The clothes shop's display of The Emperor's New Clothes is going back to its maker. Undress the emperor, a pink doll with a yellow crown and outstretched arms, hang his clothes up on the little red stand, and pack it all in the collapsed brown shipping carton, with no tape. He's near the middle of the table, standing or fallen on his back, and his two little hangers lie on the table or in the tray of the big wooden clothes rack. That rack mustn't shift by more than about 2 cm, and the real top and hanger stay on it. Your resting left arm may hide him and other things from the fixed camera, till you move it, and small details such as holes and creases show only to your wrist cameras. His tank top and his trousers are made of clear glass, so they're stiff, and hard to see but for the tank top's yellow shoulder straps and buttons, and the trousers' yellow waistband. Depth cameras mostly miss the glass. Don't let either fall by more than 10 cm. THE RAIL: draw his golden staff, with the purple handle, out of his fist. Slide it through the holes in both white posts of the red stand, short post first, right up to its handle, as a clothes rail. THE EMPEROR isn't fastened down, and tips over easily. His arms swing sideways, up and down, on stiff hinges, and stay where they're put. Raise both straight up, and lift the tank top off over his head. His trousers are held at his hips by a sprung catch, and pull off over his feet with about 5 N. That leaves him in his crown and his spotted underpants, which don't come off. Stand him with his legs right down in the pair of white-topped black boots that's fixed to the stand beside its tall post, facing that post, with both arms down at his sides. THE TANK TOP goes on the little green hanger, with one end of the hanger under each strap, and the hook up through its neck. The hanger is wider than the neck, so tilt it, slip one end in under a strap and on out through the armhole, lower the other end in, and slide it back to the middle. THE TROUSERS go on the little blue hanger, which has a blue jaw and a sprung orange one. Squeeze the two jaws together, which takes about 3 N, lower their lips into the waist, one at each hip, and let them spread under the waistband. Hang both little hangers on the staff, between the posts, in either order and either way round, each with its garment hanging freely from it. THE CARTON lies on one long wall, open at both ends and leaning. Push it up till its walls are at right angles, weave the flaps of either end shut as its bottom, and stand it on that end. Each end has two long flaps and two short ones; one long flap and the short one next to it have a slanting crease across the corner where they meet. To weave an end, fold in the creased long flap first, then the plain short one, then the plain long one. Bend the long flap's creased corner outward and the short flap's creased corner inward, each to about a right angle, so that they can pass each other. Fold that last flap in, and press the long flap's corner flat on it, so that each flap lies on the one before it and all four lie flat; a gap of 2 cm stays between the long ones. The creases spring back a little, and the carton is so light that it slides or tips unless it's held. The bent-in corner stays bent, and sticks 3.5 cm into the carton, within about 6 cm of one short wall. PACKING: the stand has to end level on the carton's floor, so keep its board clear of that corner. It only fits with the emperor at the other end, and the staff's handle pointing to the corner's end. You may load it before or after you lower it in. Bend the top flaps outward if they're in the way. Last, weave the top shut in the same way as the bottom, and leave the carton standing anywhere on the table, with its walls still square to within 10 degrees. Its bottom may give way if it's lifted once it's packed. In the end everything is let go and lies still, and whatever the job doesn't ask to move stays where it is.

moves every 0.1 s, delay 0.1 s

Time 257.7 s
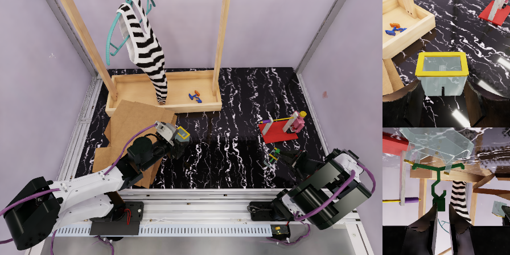C559 R588687337452570553430507429017 L492671348569514571572500430054

R497503499492499507490
R497503499492499507490
R497502499492500507490
R498502499492500508490
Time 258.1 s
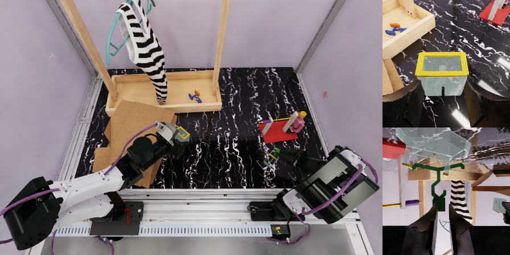C559 R588687338448570549431500427017 L492671348569514571572500430054

R498502499492501508490
R497502499492500508490
R497502499492501508490
R496502499491500508490
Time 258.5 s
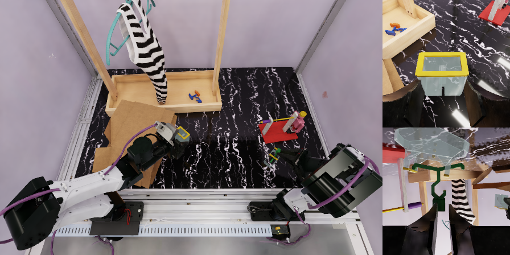C559 R589688338445570546431493428017 L492671348569514571572500430054

R497502499491501508490
R496502499491501508490
R496502498491501508490
R495501498493501507490
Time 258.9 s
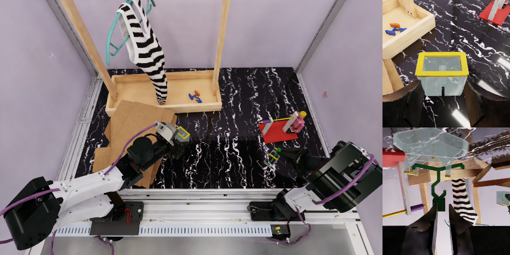C559 R589688339442569543432487428017 L492671348569514571572500430054

R495501497494500505490
R495500497495500504490
R495500497496500504490
R495500497496501504490
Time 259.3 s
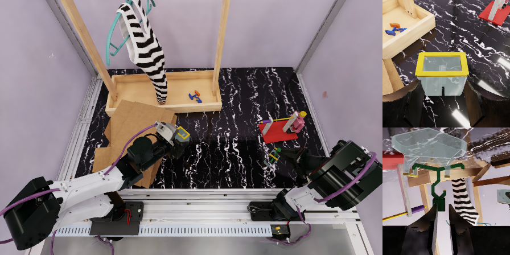C559 R590688339440569541432484428017 L492671348569514571572500430054

R495500497496501504490
R495500497496501504490
R495500497496501504490
R495500497496501504490
R495500497496501504490
R495501498497500503490
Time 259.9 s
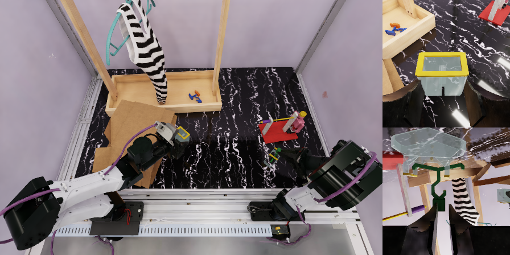C559 R589688339440569541432483429017 L492671348569514571572500430054

R496501498497500503490
R497501499
R498501499
hold
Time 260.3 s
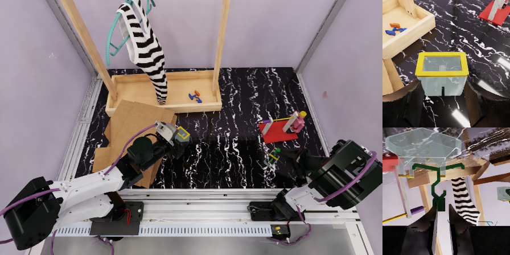C559 R589688338438568539432480429017 L492671348569514571572500430054

hold
R501501501
R502502502
R504502504
R506502506
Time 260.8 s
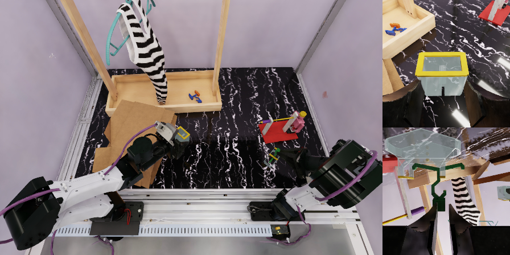C559 R589689338438568539432478430017 L492671348569514571572500430054

R507501507499500500490
R508502508
R508502508
R507502507
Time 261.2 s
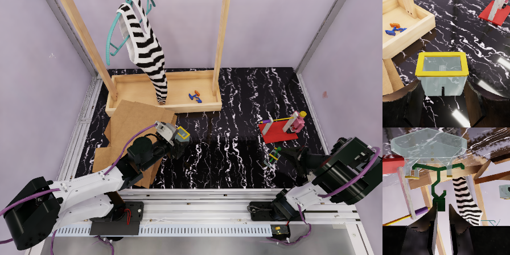C559 R590689340437568538433476430017 L492671348569514571572500430054

R505502505
R504501503
R503501503
R503501502
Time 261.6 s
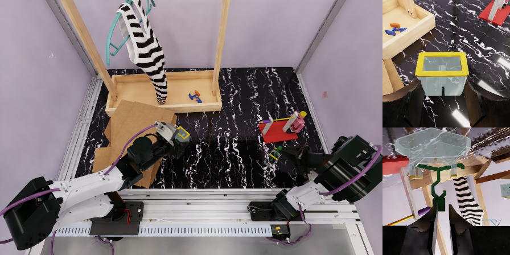C559 R591689341437568537433475430017 L492671348569514571572500430054

R503501502
R503501502
R503501502
R503501502
R503501502
R503501502
R502501502
R501501501
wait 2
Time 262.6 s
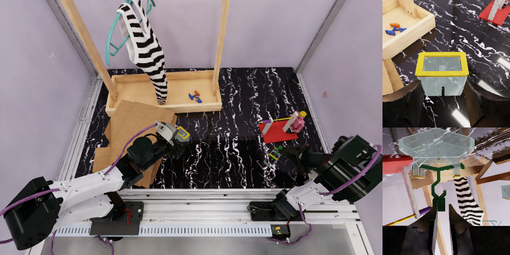C559 R592689341437568538432477430017 L492671348569514571572500430054

hold
R499499502
R498498503
R497496504499500499490
R497495505
R499493504
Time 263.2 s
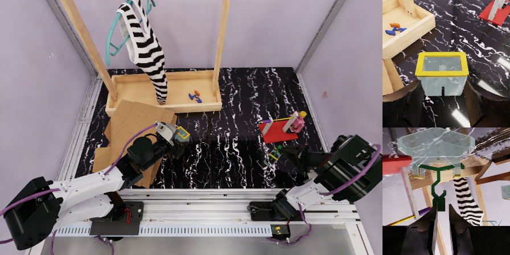C559 R591689342437568537433476430017 L492671348569514571572500430054

R501491503
R502489502501501498490
R501487501
R498485499504500496490
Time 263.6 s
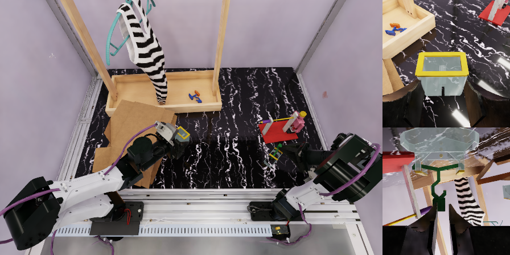C559 R592688344438569537433477430017 L492671348569514571572500430054

R495482496506500495490
R493481494508500494490
R492481493509500494490
R490483491509500495490
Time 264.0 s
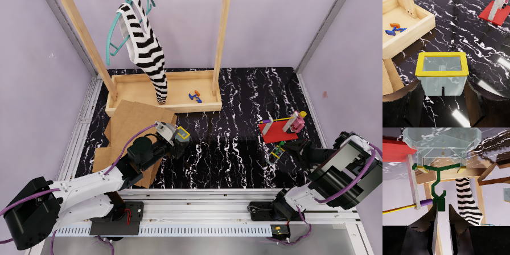C559 R592684344444571542431488429017 L492671348569514571572500430054

R488485490509499496490
R489487491508499497490
R491489492508499498490
R492493494506499501490
